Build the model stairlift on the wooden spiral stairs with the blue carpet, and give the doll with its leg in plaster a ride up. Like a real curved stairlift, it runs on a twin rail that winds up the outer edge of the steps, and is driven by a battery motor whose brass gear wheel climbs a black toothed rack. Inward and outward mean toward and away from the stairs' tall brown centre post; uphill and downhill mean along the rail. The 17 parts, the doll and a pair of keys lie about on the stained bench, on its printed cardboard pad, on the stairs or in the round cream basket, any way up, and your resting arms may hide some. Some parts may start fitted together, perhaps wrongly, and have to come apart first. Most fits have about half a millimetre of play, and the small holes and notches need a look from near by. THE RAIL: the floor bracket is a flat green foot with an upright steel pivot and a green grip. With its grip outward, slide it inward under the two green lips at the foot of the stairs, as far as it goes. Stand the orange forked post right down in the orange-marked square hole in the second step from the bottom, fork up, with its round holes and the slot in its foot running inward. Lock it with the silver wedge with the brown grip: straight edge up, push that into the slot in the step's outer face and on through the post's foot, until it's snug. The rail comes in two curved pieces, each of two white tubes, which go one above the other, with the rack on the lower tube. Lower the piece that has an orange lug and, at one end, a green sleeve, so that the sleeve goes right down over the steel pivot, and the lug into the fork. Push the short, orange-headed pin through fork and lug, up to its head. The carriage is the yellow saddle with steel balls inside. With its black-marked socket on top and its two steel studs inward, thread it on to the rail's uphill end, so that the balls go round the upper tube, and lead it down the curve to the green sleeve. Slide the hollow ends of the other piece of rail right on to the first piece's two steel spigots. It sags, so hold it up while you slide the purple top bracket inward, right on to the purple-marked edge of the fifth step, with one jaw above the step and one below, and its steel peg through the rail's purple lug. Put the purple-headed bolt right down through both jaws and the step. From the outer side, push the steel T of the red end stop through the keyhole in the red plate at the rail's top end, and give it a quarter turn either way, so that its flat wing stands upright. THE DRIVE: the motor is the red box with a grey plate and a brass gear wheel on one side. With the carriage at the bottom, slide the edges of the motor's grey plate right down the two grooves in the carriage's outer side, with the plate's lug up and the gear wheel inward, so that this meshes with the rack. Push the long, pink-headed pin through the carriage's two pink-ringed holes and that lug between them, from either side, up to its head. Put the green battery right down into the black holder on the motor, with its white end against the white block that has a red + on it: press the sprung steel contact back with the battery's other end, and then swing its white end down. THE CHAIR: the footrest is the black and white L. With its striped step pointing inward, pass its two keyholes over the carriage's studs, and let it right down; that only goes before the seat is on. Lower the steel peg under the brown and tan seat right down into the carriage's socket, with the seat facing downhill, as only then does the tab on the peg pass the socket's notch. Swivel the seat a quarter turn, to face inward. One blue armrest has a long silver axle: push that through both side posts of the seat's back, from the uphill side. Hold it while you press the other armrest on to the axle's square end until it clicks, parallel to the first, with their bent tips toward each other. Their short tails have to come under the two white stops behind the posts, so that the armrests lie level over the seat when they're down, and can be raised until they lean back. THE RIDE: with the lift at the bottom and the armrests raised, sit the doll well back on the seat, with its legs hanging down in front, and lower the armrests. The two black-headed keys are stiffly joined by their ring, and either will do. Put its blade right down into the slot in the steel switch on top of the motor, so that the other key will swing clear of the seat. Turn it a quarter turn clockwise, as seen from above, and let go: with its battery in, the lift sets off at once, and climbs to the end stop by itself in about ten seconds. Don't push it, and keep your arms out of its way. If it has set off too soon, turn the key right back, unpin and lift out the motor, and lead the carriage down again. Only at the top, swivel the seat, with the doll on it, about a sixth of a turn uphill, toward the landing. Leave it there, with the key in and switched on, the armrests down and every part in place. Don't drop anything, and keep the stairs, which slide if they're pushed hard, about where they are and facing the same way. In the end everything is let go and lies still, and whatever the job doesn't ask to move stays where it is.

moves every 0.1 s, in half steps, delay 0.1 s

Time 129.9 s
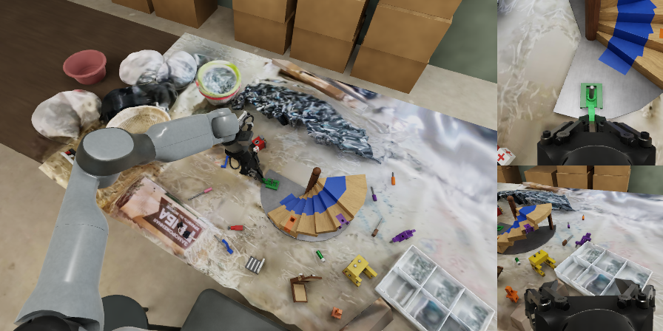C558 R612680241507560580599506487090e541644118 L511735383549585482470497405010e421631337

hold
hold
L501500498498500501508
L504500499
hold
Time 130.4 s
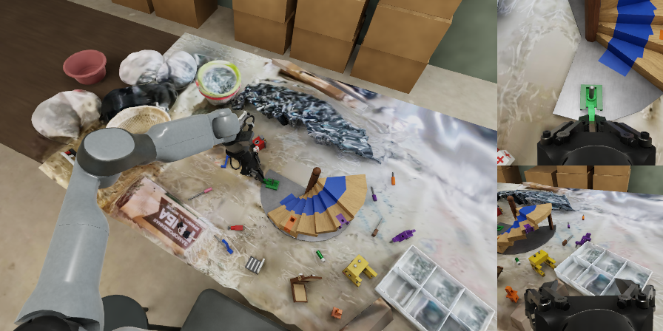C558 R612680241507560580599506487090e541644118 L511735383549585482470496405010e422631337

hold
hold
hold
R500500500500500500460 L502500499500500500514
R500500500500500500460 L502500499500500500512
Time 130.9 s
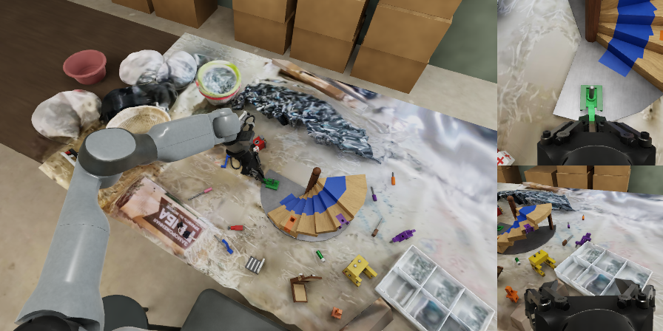C558 R612680241507560580599506487085e541644118 L512735383549585481470496405011e422632337

R500500500500500500460 L499500498500500500509
R500500500500500500478
R500500500500500500489
hold
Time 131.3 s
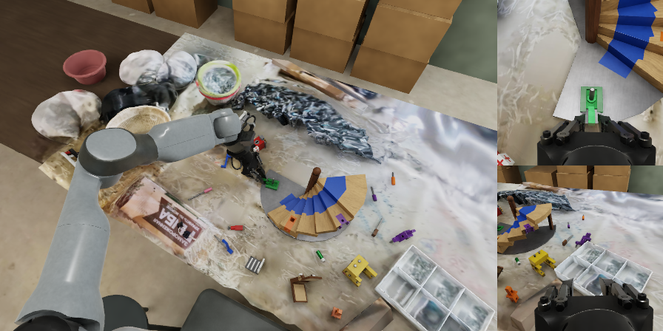C558 R612680241507560580599506487039e541644118 L512735383549585481470496405021e422632337

hold
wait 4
R491508507501492502500 L490484503
R483516513502484501500 L483468507
R468536526503472503500e545460504 L468450511499498498500
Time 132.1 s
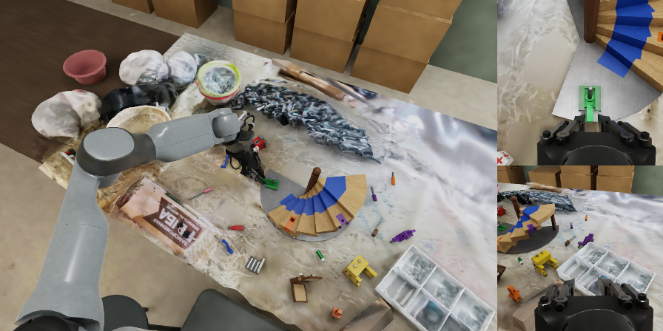C558 R610680242503559581599507491038e543643119 L511733383549585481470496405021e420631336

R456548535504462505500e568460512 L458444508
R444564539502454508500 L438448501495494495500
R444564543505450505500 L427454493489492491500
R444562543505448505500 L405458487486488487500
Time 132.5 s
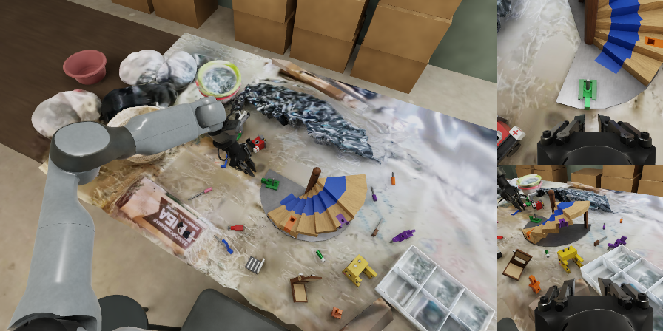C558 R600691249475555580597508524038e558639123 L498722383552583479474492404021e407625334

R442560544505448505500 L400452485485486485500
R442560545505448503500 L396450484485484485500
R440560544503448503500 L399450483485484485500
R439560542502448501500 L397450481485484485500
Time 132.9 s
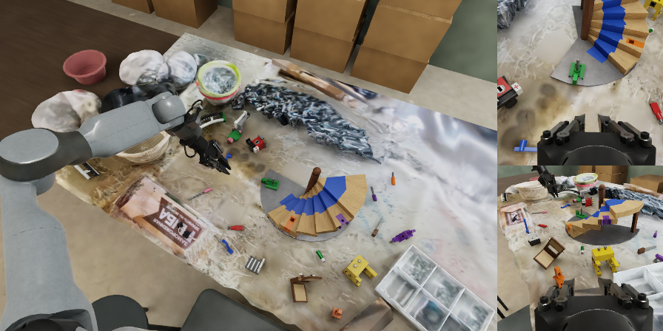C558 R591701256450551570584509553038e576638133 L479714380561576478483485403021e389624327

R439558542504446501500 L397450481488484487500
R439558540502446499500 L398450483490482486500
R438560538501446498500 L401452482489482484500
R445550532501452498500 L415460485490486488500
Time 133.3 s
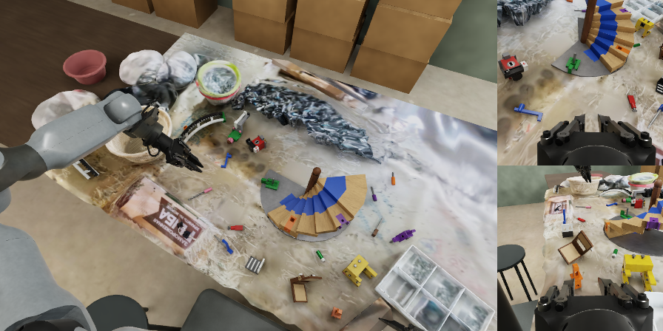C558 R578713265426547547556504583038e598632157 L455704375573566480495476403021e370624314

R453546524497458497500 L428466489493488490500
R465534516497472497500 L454474492496492493500
R474524510497480497500 L465484495496492495500
R488514501498490499500 L489490497
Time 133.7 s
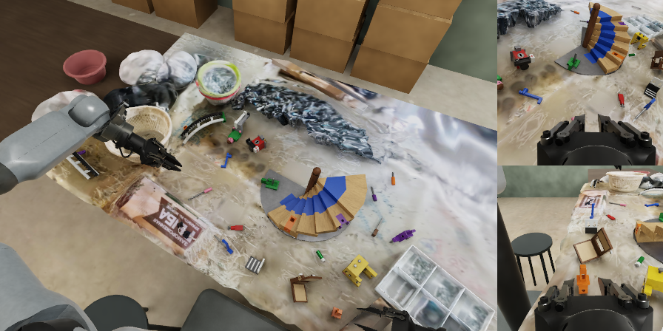C558 R571719269418549530537504593038e608627177 L444699373577561482500472404021e362625305

R496506501 L496496501
L502496501
L502496501
hold
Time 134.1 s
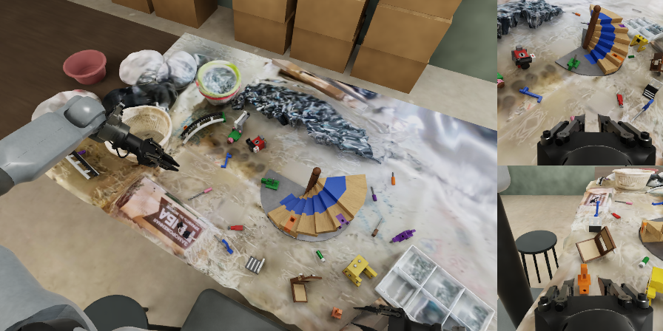C558 R571720269418550529535504593038e609626180 L443699373578561482501472404021e361625304

hold
R486510502
R473518506
R460522507501500502500
R457524508
R462522506
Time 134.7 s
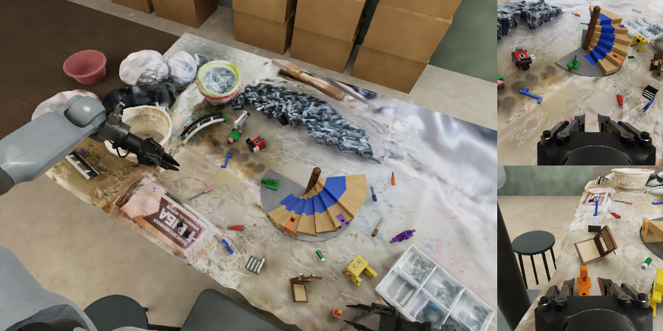C558 R565724271418549530537504593038e609627182 L443699373578560482500472404021e361625304

R470516504
R484508502
R491502498
R498500499
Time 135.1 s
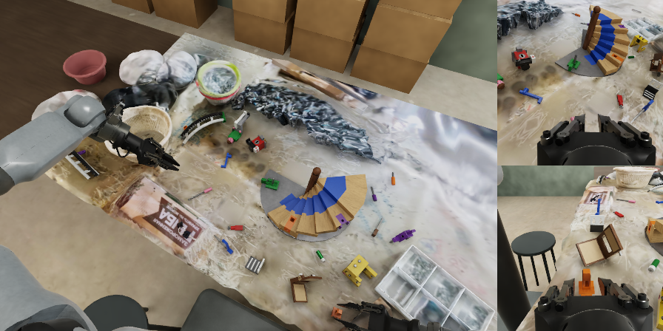C558 R561726272418549529536504593038e610627185 L443699373578560482500472404021e361625304

hold
hold
hold
R500500500500500500462
R500500500500500500462
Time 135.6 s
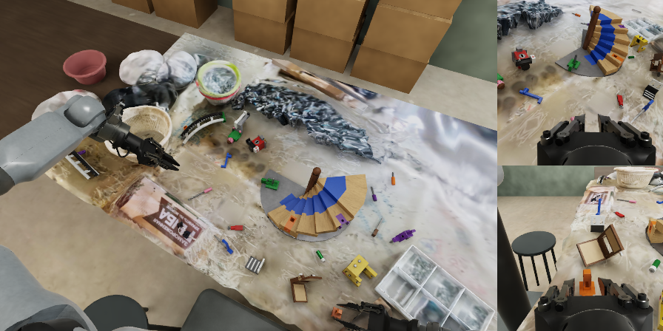C558 R561726272418549529536504593027e610627185 L443699373578560482500472404021e361625304

R500500500500500500473
R500500500500500500489
R500500500500500500489
R500500500500500500489
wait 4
R500482500 L512498497507500496510
R500464500 L525496493512498492510
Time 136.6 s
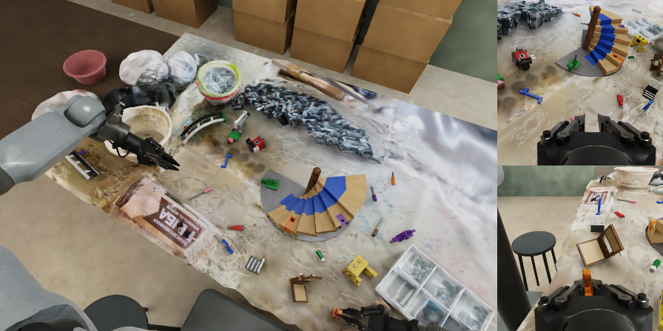C558 R561725272418549529536505593012e610627184 L444699373578560483501473404023e360625304

R500442508 L550492480521496486507
R499432513504502501490 L569488472529496479500
R492434531507506504490 L584484460535496476500
R483442544510510507490 L589484456537494475500
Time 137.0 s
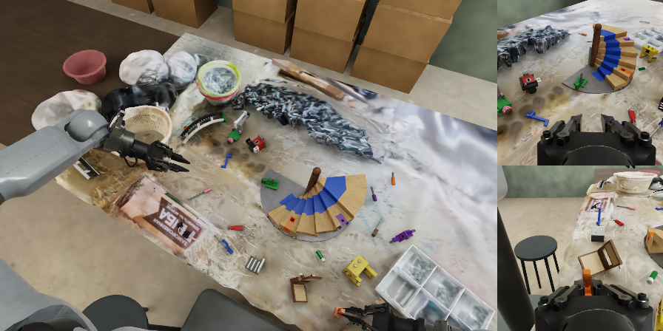C558 R560714274418548531537505593012e608627178 L456696372586551501504494400031e355628296

R472436564512514513490 L592482449536494473500
R465428576515518517490 L589486446534494474500
R461424582515518517490 L586486444533492476500
R456424581515518517490 L588484444533492476500
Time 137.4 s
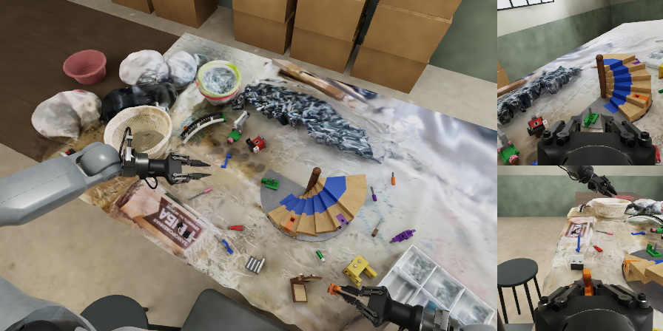C558 R555703286418537543547501588012e608627177 L472692367593534517511518402031e351629290

R455422583513518517490 L588480442530492473500
R454422581513518517490 L587480440530492473500
R454422581513518515490 L584478439528494473500
R451422578513516515490 L584476437525496472500
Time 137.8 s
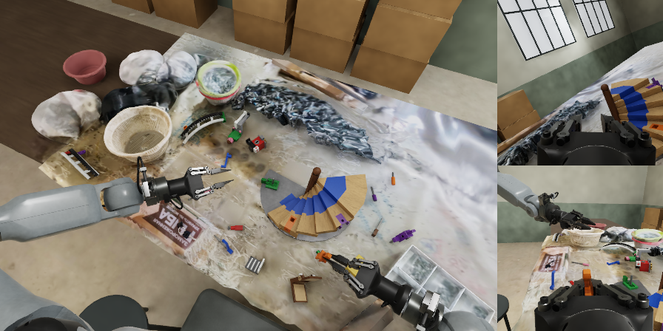C558 R547686305423521560562499579012e609626181 L491685358595506531526541413031e356630297

R450420579511516516490 L581474440525496472500
R450420579511516518490 L580472438525496470500
R447422577511516516490 L576470439524498468500
R445426578509514516490 L573472442522500469500e607530590
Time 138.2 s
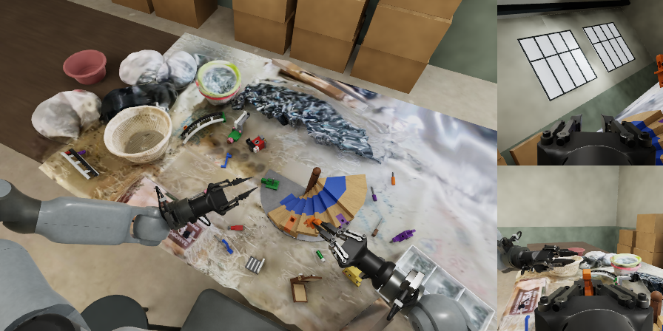C558 R540672320430509571571501570012e610625188 L506678349592482534538550422031e367633311

R446432565508512514490 L560476456520500474500e603524577
R449444556507510510490 L551484459519502480500
R461462538504506507490 L531490477513498486500
R472472525504502505490 L520496484506498490500e554506528
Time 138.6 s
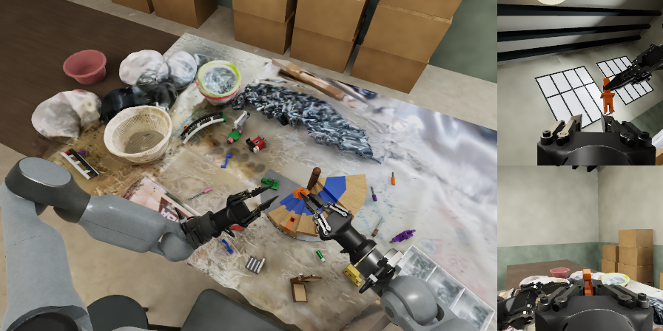C558 R531660334437499578578504563012e612623199 L518672340586459530549553430031e386639325

R487486512 L508498492e535492519
R493494504 L504502493
hold
hold
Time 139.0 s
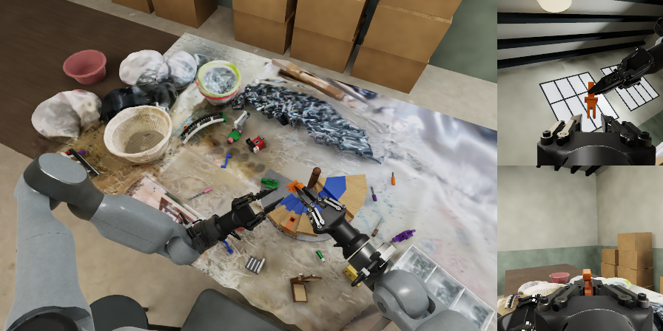C558 R529659335438498578578505563012e612623202 L520671339585457530550552431031e391640327

R500496500
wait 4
L514494504
L526488511502500501500
L537480514
L540478518e541482520
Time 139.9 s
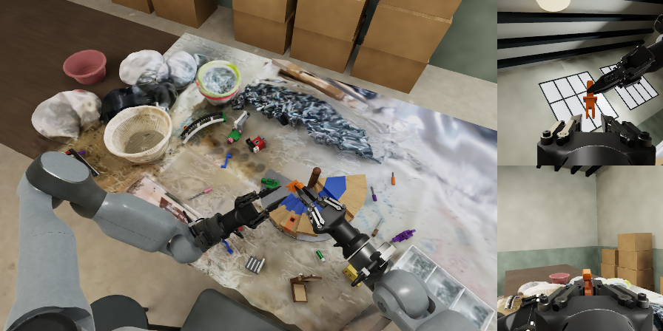C558 R529658335438497578578505563012e612623202 L523670341586458530550553431031e393639328

L535482513e541480520
L526488509
L512496507
L507498502
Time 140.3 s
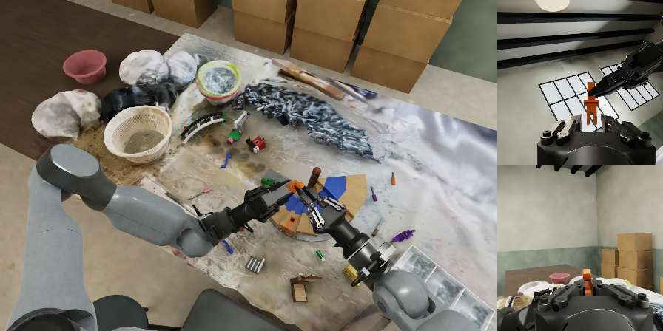C558 R529658335438497578578505563012e612623202 L528667343586457529550553432031e399636331

hold
hold
L502500499500500500469
L500500500500500500469
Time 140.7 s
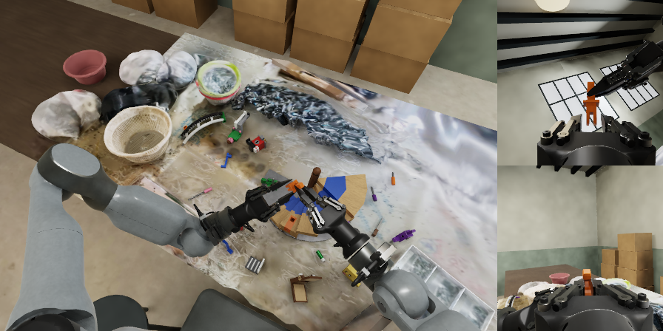C558 R529658335438497578578505563012e612623202 L529667343586457529550553432020e399636331

L500500500500500500480
L500500500500500500486
L500500500500500500486
L500500500500500500486
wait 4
R500500500500500500514
R500500500500500500513
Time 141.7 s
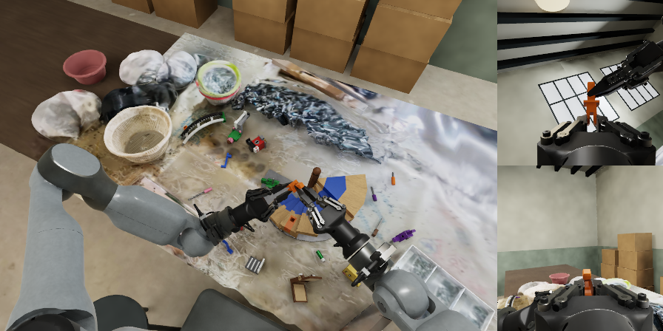C558 R529658335438497578578505562012e612623202 L529667343586457529550553432015e399636331

R500500500500500500511
hold
hold
hold
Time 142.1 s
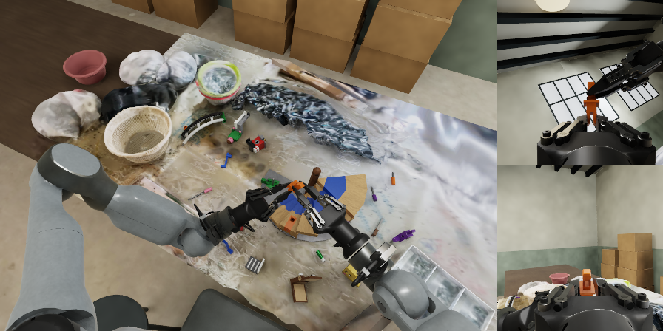C558 R529658335438497578578505562023e612623200 L529667343586457529550553432015e399636331

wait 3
R512500484
R526502468
R550512448
R565522436498500499500
R586542428493500496500
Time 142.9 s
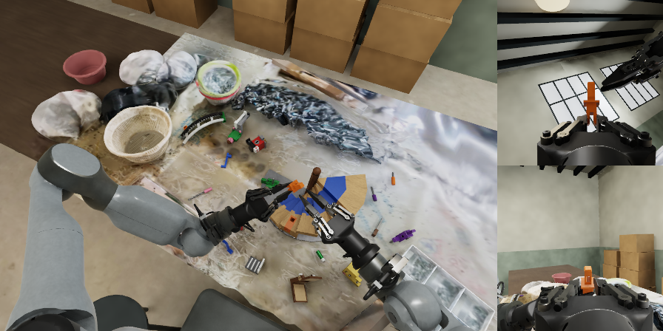C558 R535659326436497577576505564023e610625189 L529667343586457529550553432015e399636331

R602556427492500494500
R612564427492502494500 L501504498511502501490
R614568424492502494500 L503508497520502505490e512494505
R611570421492504492500 L504522499541504511490e514492506
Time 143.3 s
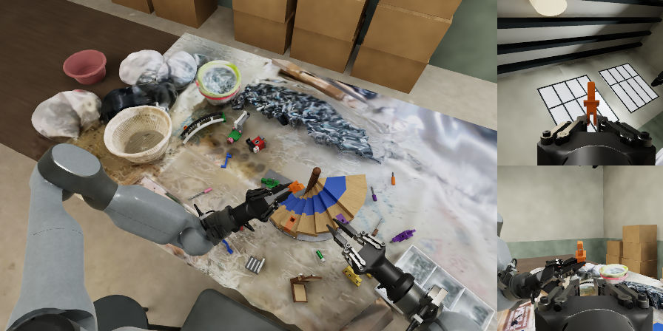C558 R551668312434503575575504566023e607628174 L529667343586456527549557434015e400636331

R611570421492504492500 L507524494558508515490
R608568418490502493500 L507532502567506516490
R608568418487502491500 L508532500571508515490
R606566418487504491500 L507532502571508515490
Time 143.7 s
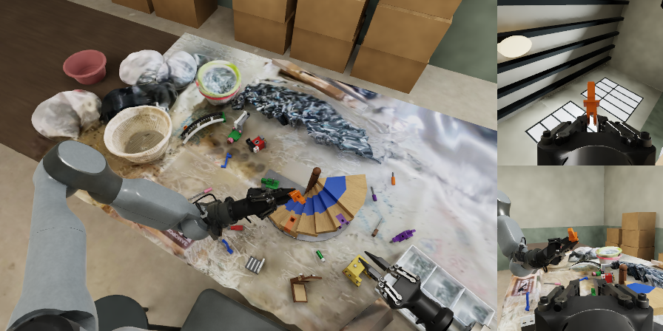C558 R573682294434513574575504567023e601630162 L531672341592460500538586466015e403634333

R604562419489504491500 L505532505571508515490
R591556426490502493500 L507532502572510513490e512488505
R580550436490502493500 L509534502572510513490e512490505
R554536456492502494500 L508532508571510509490
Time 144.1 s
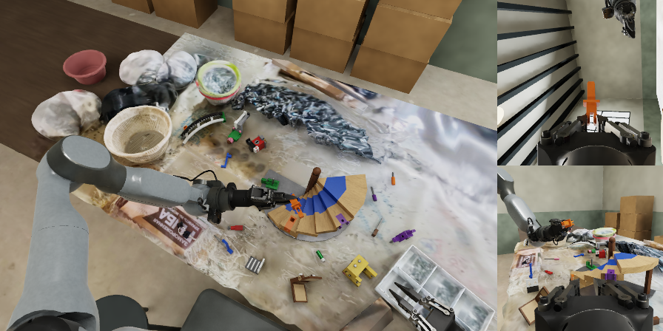C558 R589691281435520573575504566023e599631157 L532677339594473478529596506015e406631334

R537526469495502495500 L510532506571512509490
R516514483 L510536506571514509490
R506510492 L508536506571516509490
R499506496 L508536508571516507490
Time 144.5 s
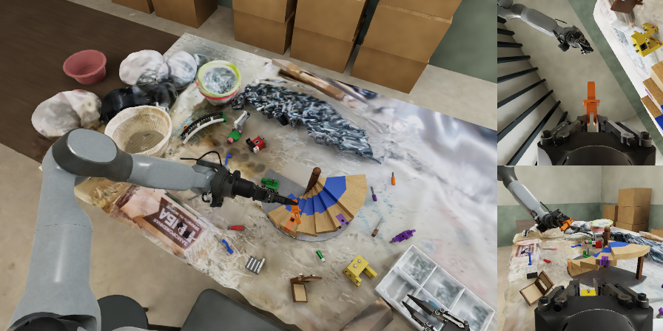C558 R595695276436524573576503565023e599631157 L534684338591499458526579555015e412625335

R499506496 L509536510571516507490e526468503
R499506496 L508538508569518508490e528466503
R499506496 L511534509568520504490
R499506496 L511536509568524504490
